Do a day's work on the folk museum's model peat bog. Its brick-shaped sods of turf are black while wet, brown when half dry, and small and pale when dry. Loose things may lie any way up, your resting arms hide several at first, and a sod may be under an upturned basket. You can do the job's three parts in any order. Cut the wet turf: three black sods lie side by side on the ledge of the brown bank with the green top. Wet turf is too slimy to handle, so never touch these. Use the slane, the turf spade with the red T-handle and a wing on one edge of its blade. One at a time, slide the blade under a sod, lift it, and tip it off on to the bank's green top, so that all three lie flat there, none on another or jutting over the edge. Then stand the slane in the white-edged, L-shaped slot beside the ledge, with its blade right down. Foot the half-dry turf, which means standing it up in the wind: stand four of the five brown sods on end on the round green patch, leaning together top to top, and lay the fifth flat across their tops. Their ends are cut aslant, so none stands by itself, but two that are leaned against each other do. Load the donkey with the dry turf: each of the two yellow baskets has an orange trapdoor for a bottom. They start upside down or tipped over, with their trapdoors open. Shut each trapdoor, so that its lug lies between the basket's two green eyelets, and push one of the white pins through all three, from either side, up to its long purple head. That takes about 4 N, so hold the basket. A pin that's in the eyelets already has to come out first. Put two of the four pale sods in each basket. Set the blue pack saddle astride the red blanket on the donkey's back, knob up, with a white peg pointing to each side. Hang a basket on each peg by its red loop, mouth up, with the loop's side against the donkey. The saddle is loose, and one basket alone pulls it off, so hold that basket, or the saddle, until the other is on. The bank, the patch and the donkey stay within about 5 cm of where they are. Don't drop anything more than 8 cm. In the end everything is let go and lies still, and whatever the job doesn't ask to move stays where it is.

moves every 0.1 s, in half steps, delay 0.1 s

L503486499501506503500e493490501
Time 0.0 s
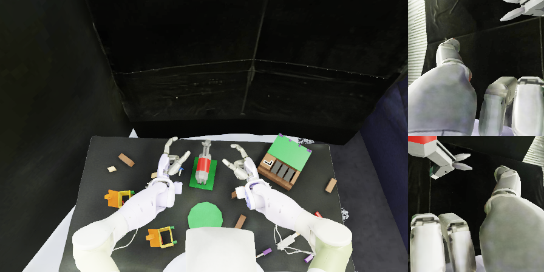C562 R528782375410490541467455417094e606742282 L481772380580484558451537579095e416737278

L512452495503522508500e478464500
L517416484504540520500e457430497
L513398464504552533500e443406485
L501406443501554547500e437396469
L481430426497548561500e438398449
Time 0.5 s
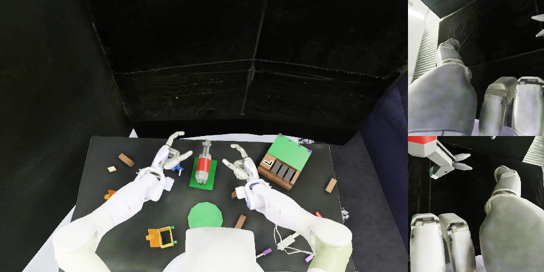C562 R528782375410490541467455417094e606742282 L486755373596501527474529592095e407723275

L457456419496540567500e444410437
L441478424497528565500e455430433
L441490442499516553500e466452441
L457494465499506533500e481474462
L482498487500502513500e493490483
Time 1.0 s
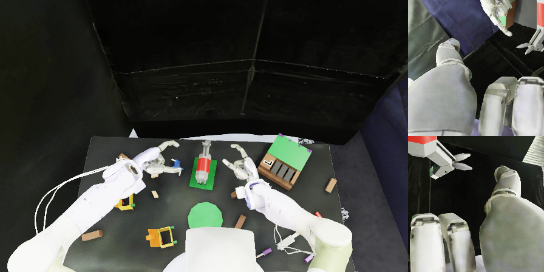C562 R528782375410490541467455417094e606742282 L475747355586552499487522597095e395704262

L496500498
hold
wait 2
L487500500e495502491
L450496498507500504500e487506471
L399496493512498508500e475510443
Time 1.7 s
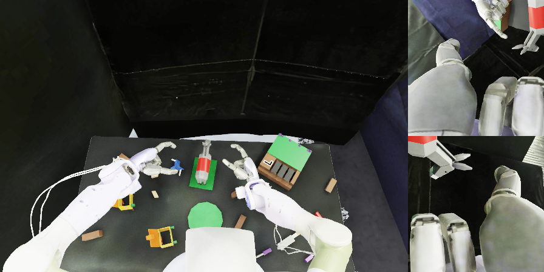C562 R528782375410490541467455417094e606742282 L471747354583555499488520597095e394704257

L350500480513498515500e469510418
L312508457509496522500e470508398
L285514430502492528500e475504383
L269520400495490533500e487496373
L269520371486486533500e498488372
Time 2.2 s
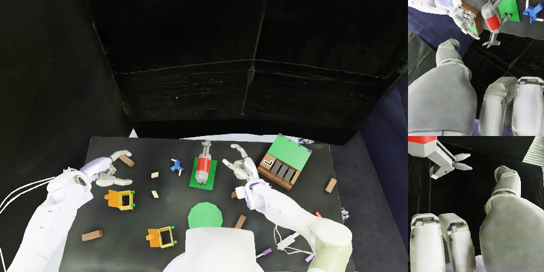C562 R528782375410490541467455417094e606742282 L426748342571571505482510598095e388705234

L284512349478482531500e511482378
L313502341475480528500e518478391
L350494351476480522500e523476409
L393490378480482514500e522480433
L440492426487488509500e515488461
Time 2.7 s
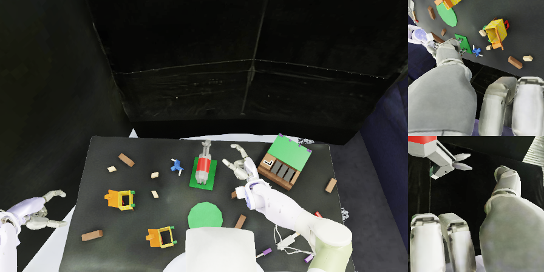C562 R528782375410490541467455417094e606742282 L377750304550587499464523590095e390701207

L478496472494496504500e507494486
L496498494
hold
hold
hold
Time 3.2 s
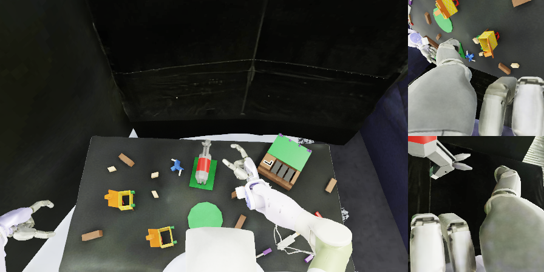C562 R528782375410490541467455417094e607741282 L372749297548588496460525588095e392699203

R500486500500496500500e507494499
R499450497504484497500e522476495
R503408490506470492500e541454489
R510382476509460482500e557436479
R518376458511456470500e563428466
R530384443510458458500e563430453
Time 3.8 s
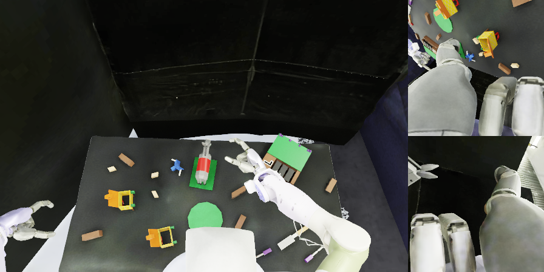C562 R528762371401498517485461409094e615731278 L372749297548588496460525588095e392699203

R543406439511466450500e558438446
R552434443513476446500e547450445
R552456457511486454500e535464452
R537474476507494472500e519480469
R516492490503498488500e508492488
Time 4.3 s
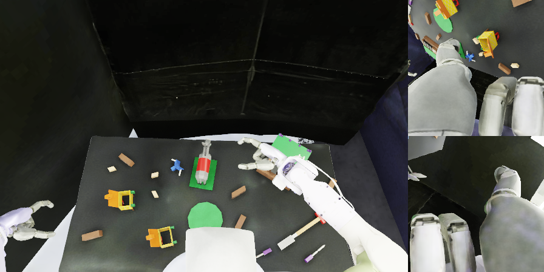C562 R539744357408539494495474404094e627718267 L372749297548588496460525588095e392699203

R504500497
hold
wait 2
R509498500503500499500e503502495
R534492494508498497500e511504478
R569488487515494492500e520506459
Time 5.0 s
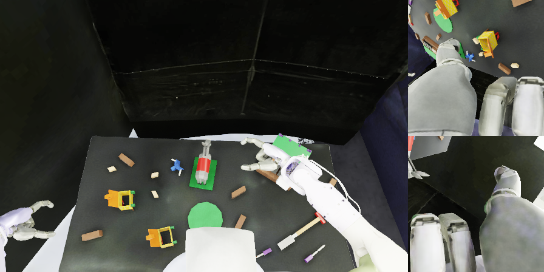C562 R542742356410543495495477403094e629717263 L372749297548588496460525588095e392699203

R604486480520492486500e526504437
R635490466520492477500e530498421
R656496450519494467500e528488407
R672498431512494457500e523474400
R680496415502494450500e514462398
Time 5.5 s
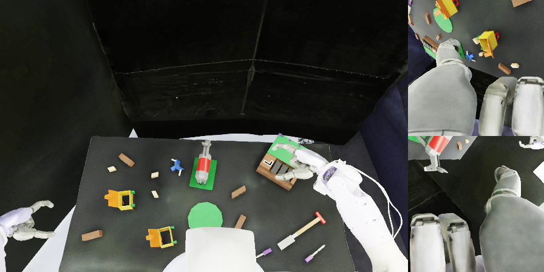C562 R575740346422563496500494400094e635715245 L372749297548588496460525588095e392699203

R679484403493498445500e506448402
R667480392483502443500e498432410
R650470389476504444500e489426423
R623456400475508452500e483430438
R591452415477510460500e482438455
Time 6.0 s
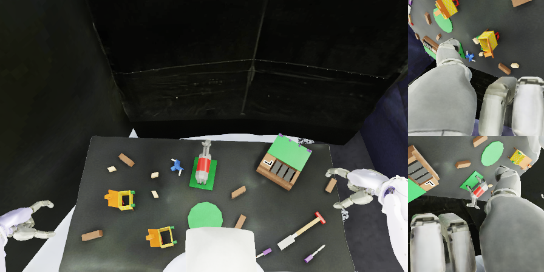C562 R618733320462591486496484401094e635702222 L372749297548588496460525588095e392699203

R561458439482508469500e484452470
R535474466488506483500e489472486
R512492486496502494500e496490494
R502498496
hold
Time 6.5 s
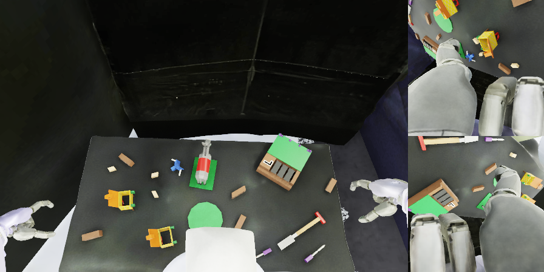C562 R629726308479595478487475404094e632693216 L372749297548588496460525588095e392699203

hold
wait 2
R501508503e501502503
R507528508501498498500e503506504
R513554515503498495500e504510506
R513578520504496493500e505514509
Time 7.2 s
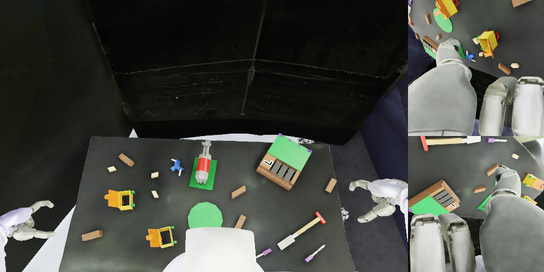C562 R630730310480596478488475404094e633693217 L372749297548588496460525588095e392699203

R510596521504492493500e507518512
R506614521504490491500e507520512
R498626517506488492500e506522514
R488632510509484495500e506526514
R476634504511482496500e506526514
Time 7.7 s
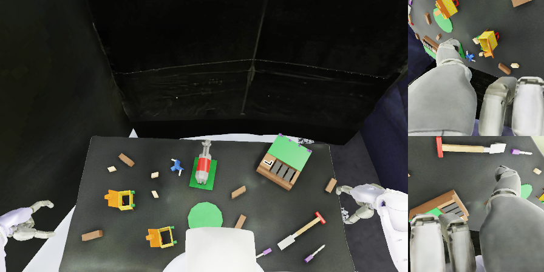C562 R632760314489598481495481402094e634698220 L372749297548588496460525588095e392699203

R463632498510482498500e505526516
R453626488511480501500e505526516
R444614479512480503500e504524515
R439598474510482507500e505522513
R439584470509484509500e503520513
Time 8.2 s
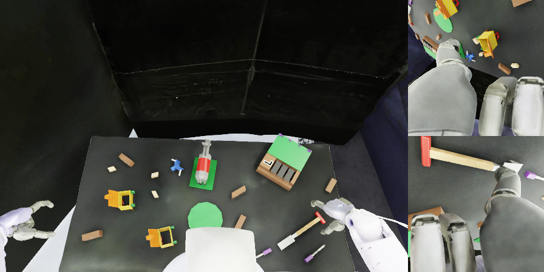C562 R620793311491599490512491401094e636705223 L372749297548588496460525588095e392699203

R442568469509486509500e501516512
R449552473507490508500e502512510
R461536479505494507500e501510507
R478518487504496506500e501506503
R491506496e500502500
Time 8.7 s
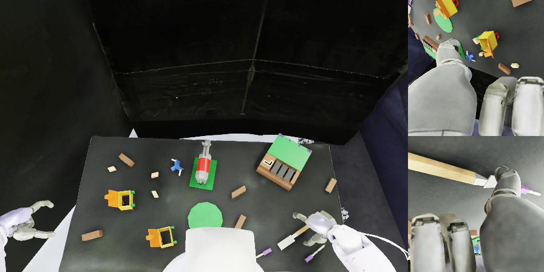C562 R608808304485599495522498403094e636709226 L372749297548588496460525588095e392699203

hold
hold
hold
hold
R500508500500500500460
R500514500500500500460
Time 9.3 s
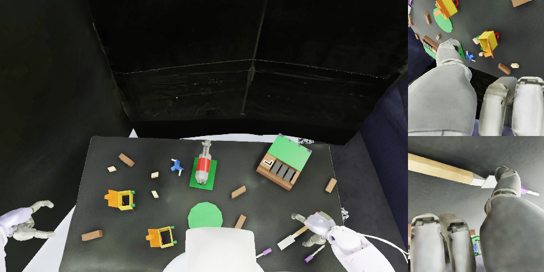C562 R607809304484599495523499403082e636709226 L372749297548588496460525588095e392699203

R498516499500500500466
R497514501500500500485
R498514499500500500494
R498512499
R498510499
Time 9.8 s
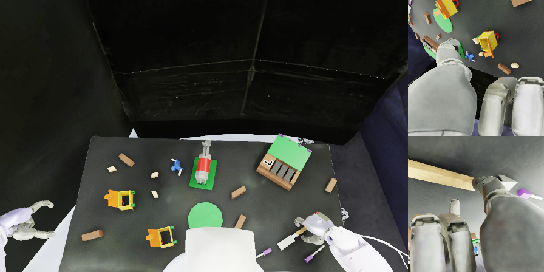C562 R607812304484599495523499403034e637710228 L372749297548588496460525588095e392699203

R500510500
R500510500
R498508499
R498506499
R498506499
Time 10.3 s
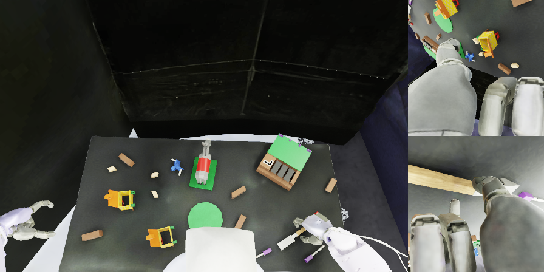C562 R606815304484599495523499403034e637711230 L372749297548588496460525588095e392699203

R498508499
R500508500
R500508500
R498508499
R498508499
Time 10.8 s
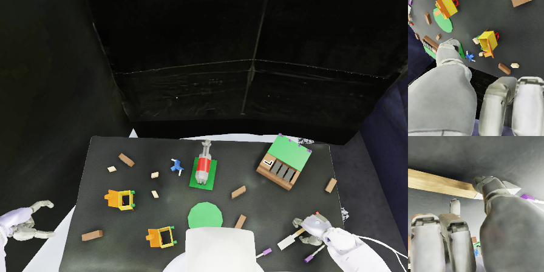C562 R606816304484599495523499403034e637712231 L372749297548588496460525588095e392699203

R498508499
R498506499
R500506500
R500504500
hold
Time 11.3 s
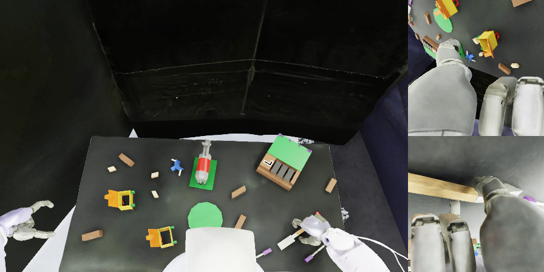C562 R606818304484599495523499403034e637713232 L372749297548588496460525588095e392699203

hold
hold
R500500500500500500465
R500500500500500500465
R500500500500500500487
R500500500500500500488
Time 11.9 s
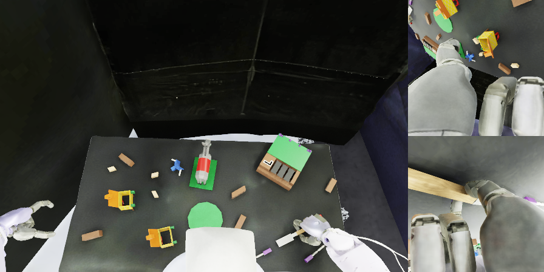C562 R606818304484599495523499403015e637713232 L372749297548588496460525588095e392699203

R500500500500500500488
R500500500500500500488
R500488500
R500476500
R502472501
R503472499
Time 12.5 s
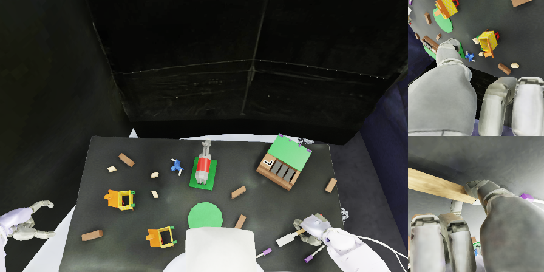C562 R606815304484599495523499403015e637712230 L372749297548588496460525588095e392699203

R501470498
R500470500
R502472501
R502476501
R502486501
